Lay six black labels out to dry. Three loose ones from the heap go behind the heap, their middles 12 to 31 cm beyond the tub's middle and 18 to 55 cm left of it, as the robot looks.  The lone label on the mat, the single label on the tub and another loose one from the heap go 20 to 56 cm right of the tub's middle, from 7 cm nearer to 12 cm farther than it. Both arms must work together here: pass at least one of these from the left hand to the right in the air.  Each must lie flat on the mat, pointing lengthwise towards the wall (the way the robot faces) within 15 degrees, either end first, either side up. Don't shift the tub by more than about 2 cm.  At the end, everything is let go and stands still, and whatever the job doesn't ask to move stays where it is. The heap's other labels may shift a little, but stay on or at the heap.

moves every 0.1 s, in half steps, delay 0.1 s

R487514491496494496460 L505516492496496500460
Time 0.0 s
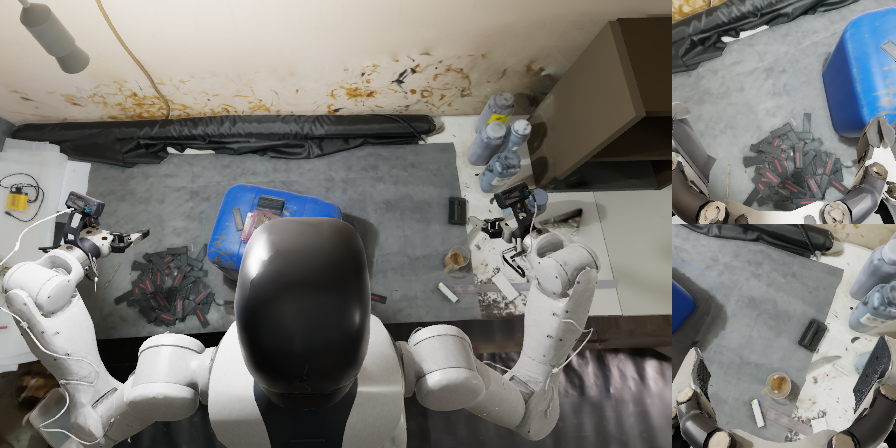C572 R598744341465556575591501542120e605747226 L379744332529558576594500465120e384747220

R473530482494490494460 L509532485492490499460
R448558465489482487460 L518562469486482499460e524492443
R431576451485474485460e499476454 L525582460482478499460e531486426
R418590443483470483460e503468450 L532604446476476498460
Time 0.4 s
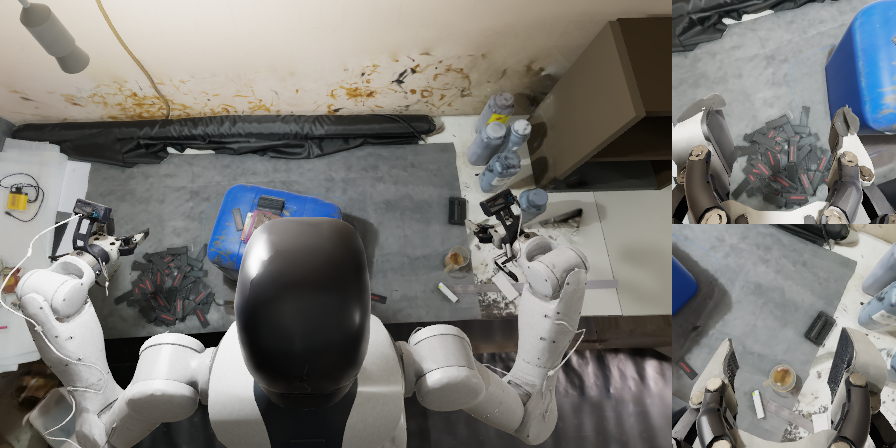C572 R591751336462561569586497551070e604747223 L380753329521563575597498475071e388748214

R416598438481468479471 L536608444476472496471
R410598436479468481487 L540606442476470494487e556494438
R410594438481468481500 L542604441476470494500e548484441
R410594438481466481500 L540606434474470496500
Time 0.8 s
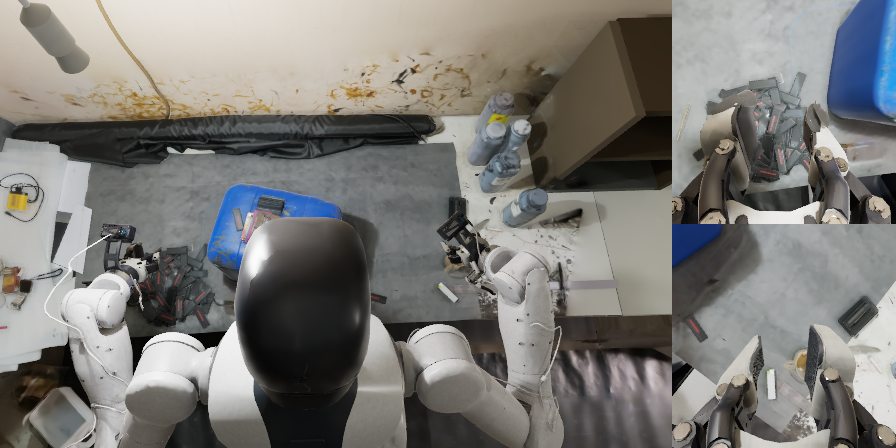C572 R575770325459575552572492569034e604743217 L385774318506575566600494498035e398747202

R408592438481466483500e522476505 L542604433474470494500
R408592438481466481500e531474520 L545598429474470494500
R408594434481466481500 L545594425474468494500
R408592434481466483500 L545590419474468496500
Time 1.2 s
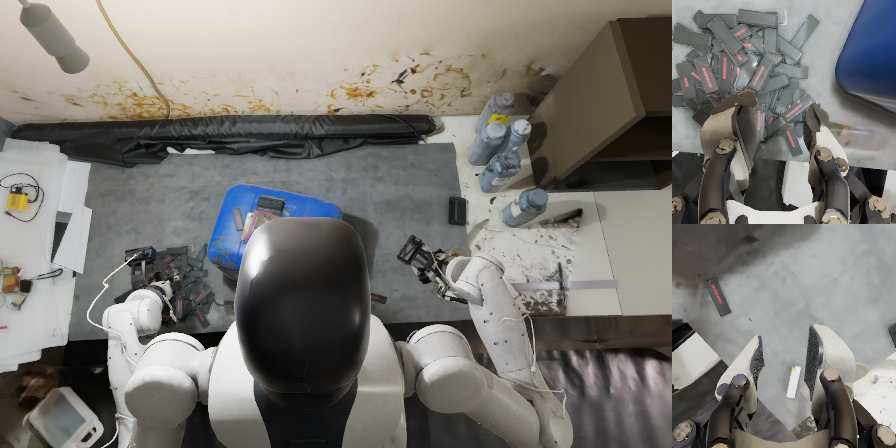C572 R558789313462587532554493584034e607740219 L391795303493585551597494522035e409746194

R410590438481466483500 L548586415474468494500
R418596443483468483500 L545590421476470494500
R425604449485470483500 L539596426478472495500e537494486
R442602462489478489500e467558544 L529594450484482495500e524500496
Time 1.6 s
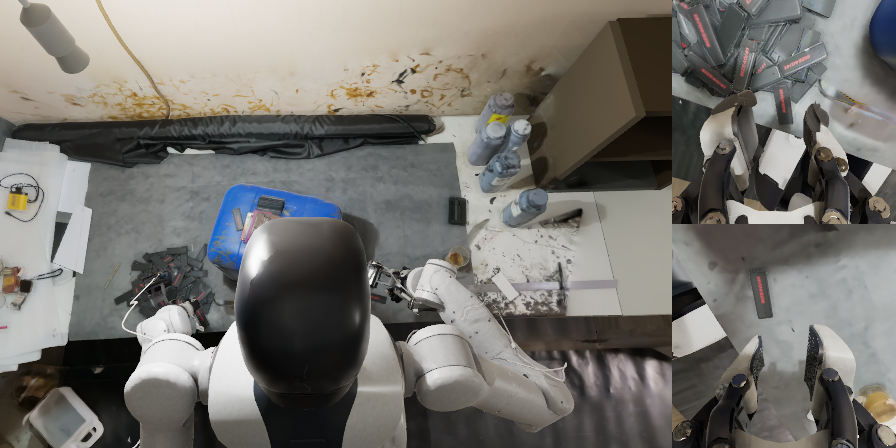C572 R541809301469594513534498594034e610743231 L398812287485593534589498545035e419744189

R456596475492486493500e464548526 L518588469490490497500
R481572489496494496500 L509562487496494500500
R488546495 L504542494
R498522500 L502518502
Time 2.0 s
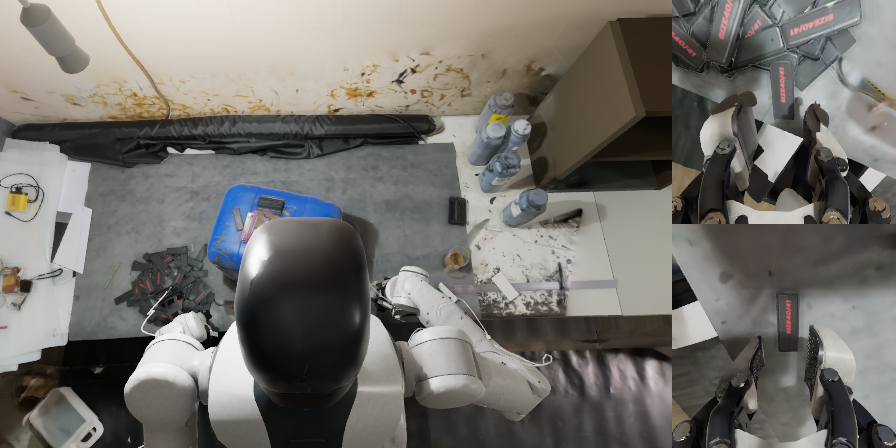C572 R535826296473596507525501597034e604751235 L401827281484595527586500551035e423745189

R498508498 L502506502
hold
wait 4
R504520502 L502520498500498500500
R508540503 L502540496502494500500
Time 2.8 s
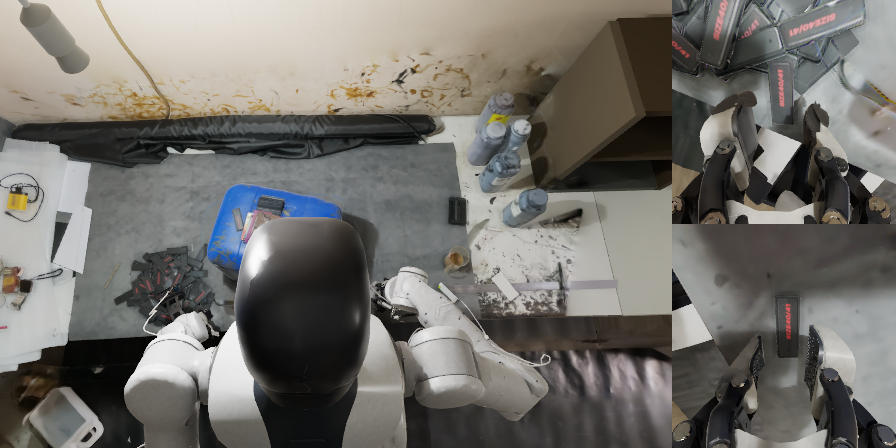C572 R534828297473596507525500597034e603752235 L401829281484595527586500552035e424746190

R508540501 L504540494
R504528498 L502530496
R500516500 L500516500
R500510500 L500510500
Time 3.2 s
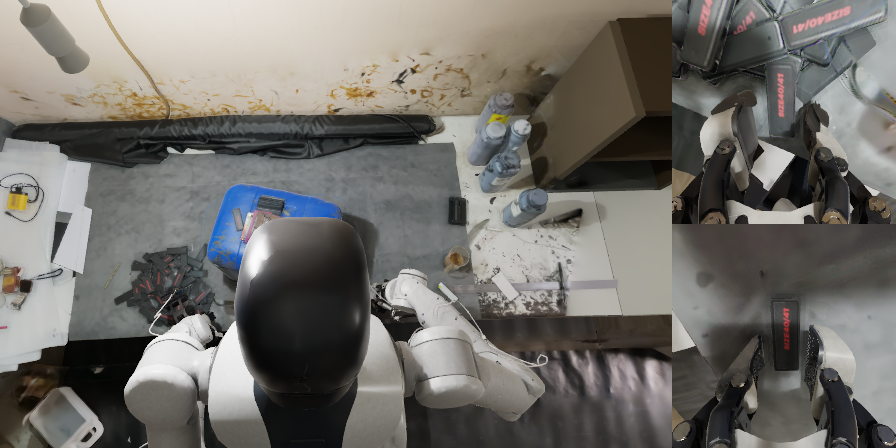C572 R535834297473596507525501597034e602753235 L402836281483595527584500554035e425747191

R500504502 L502504500
hold
hold
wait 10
R502502500498502500476 L500500500500500500476
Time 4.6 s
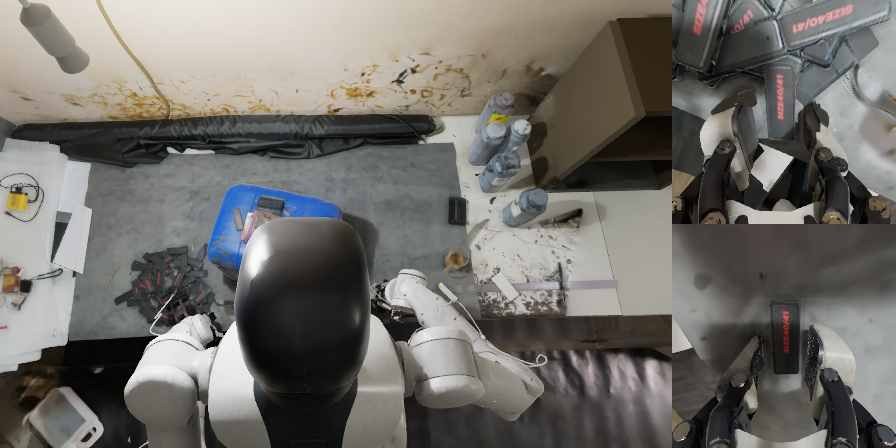C572 R535835297472596507525501597034e602754235 L402837281483595527584500554035e425748191

R502500500498502500476 L500500500500500500476
R504488500500502498485 L500480500500500500485
R504474502500500498491 L500458500500500500491
R500458500500500500491 L483432515500508500491
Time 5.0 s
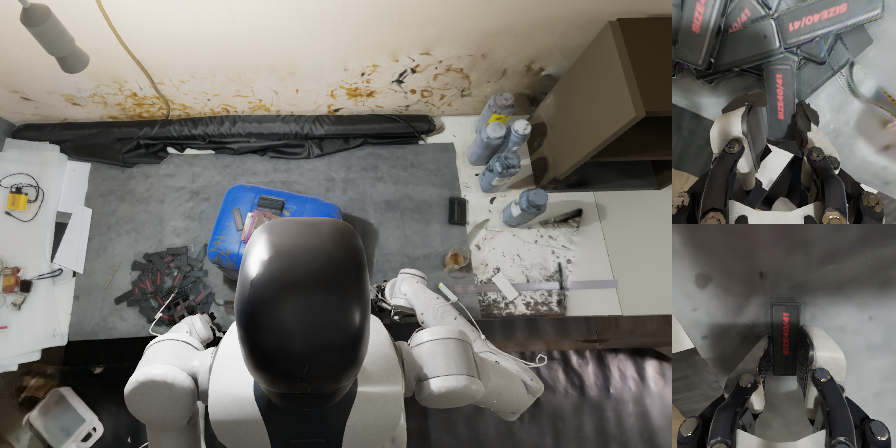C572 R535834297473596506526501597020e602753235 L403834281484595527585499553021e424747191

R500448502500500500491 L466418530502518502491
R500458502 L438414560504532504490
R502472502 L423420579504542504490
R502486500 L416428583508540507490
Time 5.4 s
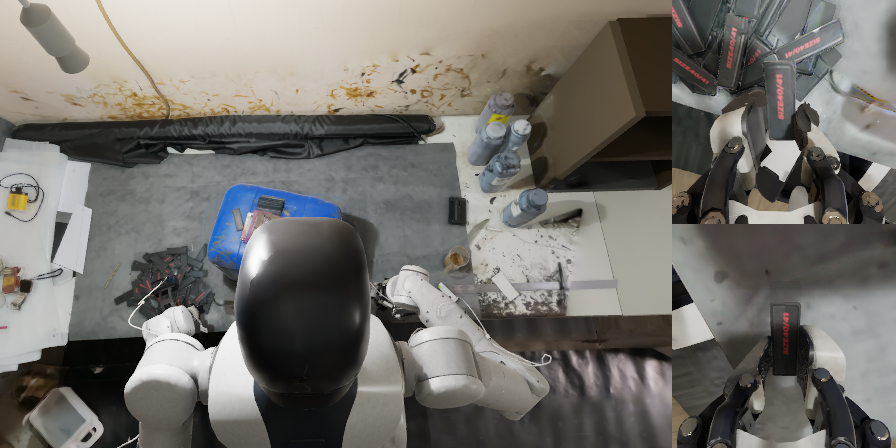C572 R535826297473596506526501597020e604752235 L397820288490595529592498538021e414746192

R500494500 L423438571506534506490
L445458547502524504490e424486535
L460470533504514504490e438480524
L479486513502506502490
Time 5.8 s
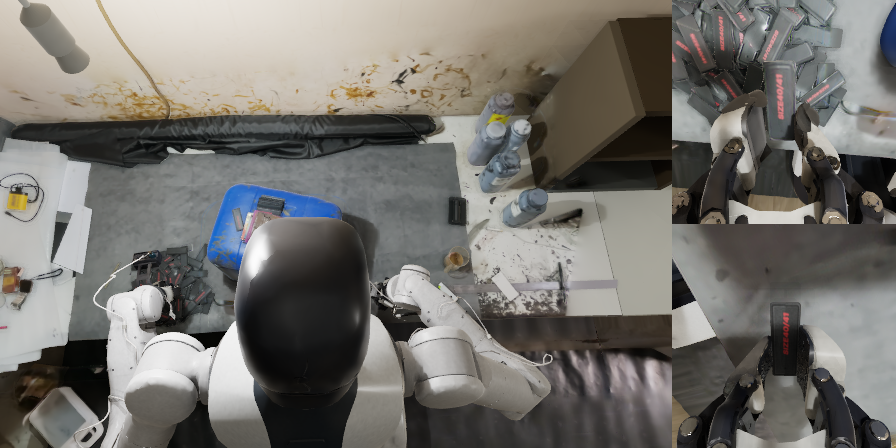C572 R535825297473596506526501597020e604751236 L385809301495594534599499517021e398747201

Re508494505 L490496503
Re508494505
hold
hold
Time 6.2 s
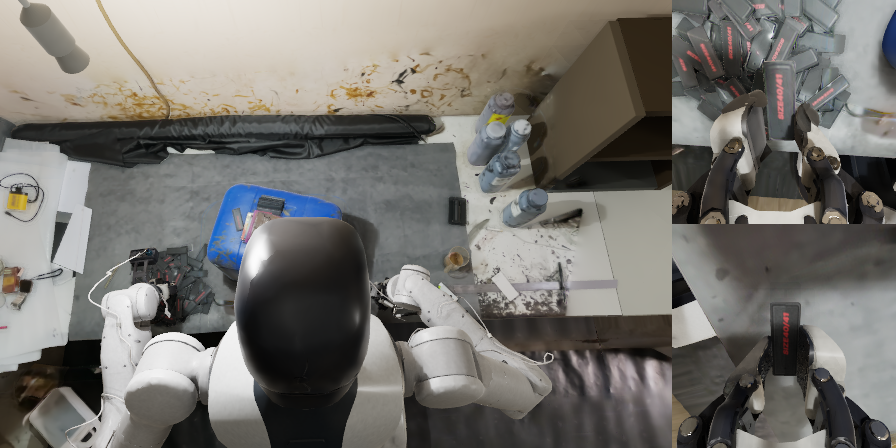C572 R536825297473596506526501597020e605751236 L383809302495594535599499515021e395745202

hold
R505498516500510500490 L501504520498502502490
R512498533500520500490 L506508538
R522500564502536500490 L513516573
R529500584500548500490 L518524595e452520597
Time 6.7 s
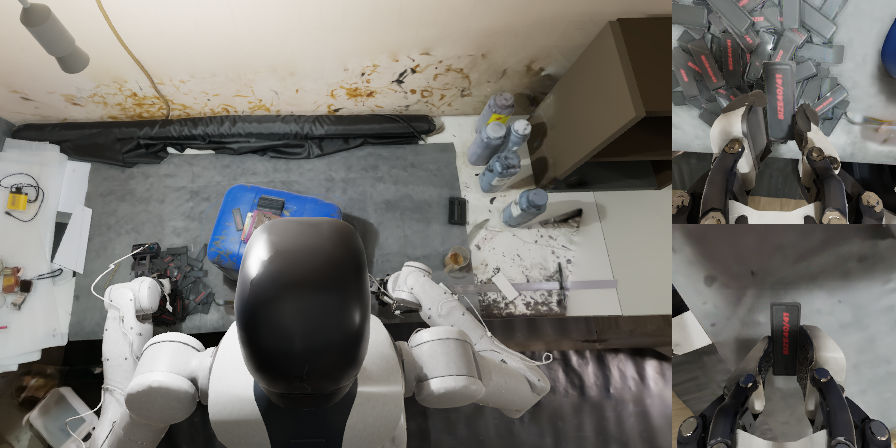C572 R537825301473596509536502593020e603752237 L384810307495594534599500515021e392747208

R532498598500556500490 L520526618498502500490e448518621
R533498606502560498490 L520528626496504500490
R533498608500562500490e467532552 L522528632
R533496610500562500490e468526562 L522528632498502500490
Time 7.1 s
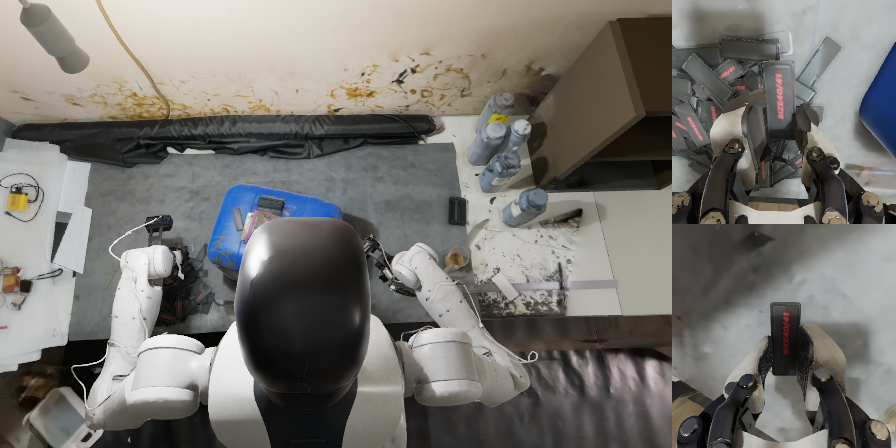C572 R543825320479596518570502572020e596759242 L387816329495595532599500514021e386752231

R535496610502562498490 L524530630498502500490e515512637
R531498608502562500490 L526528632498504500490e523502638
R529512602500558502490 L520540620
R530522600500556500490e461508576 L521550612498502500490
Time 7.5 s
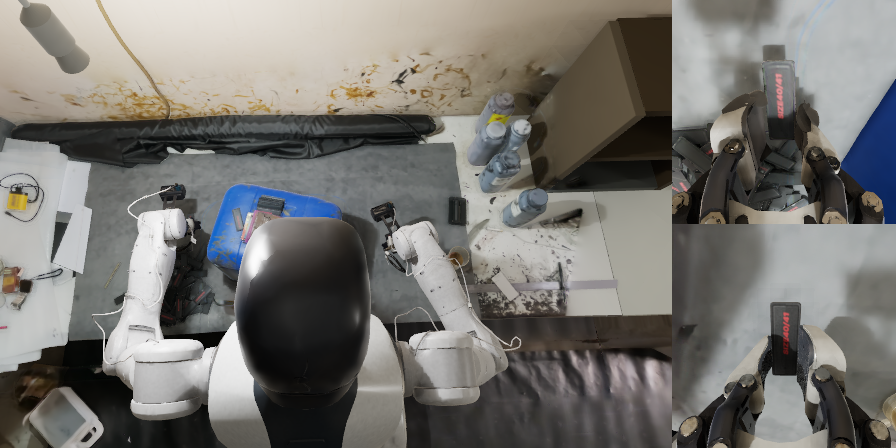C572 R550825342489596526594501534020e588765253 L391823354496595531599501512021e390755256

R520540567500538500490e476502557 L516560569
R511550541500518500490 L509558541
R503546510498508500490 L503546510
R502528502 L504528502
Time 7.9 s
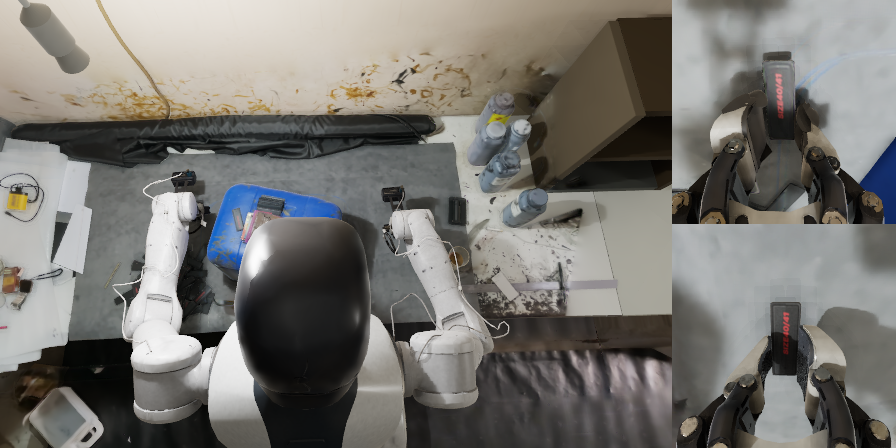C572 R553832354495596528599501512020e582766263 L393834367496595530599501512021e398755271

R500512500 L502510502
R500506498
hold
hold
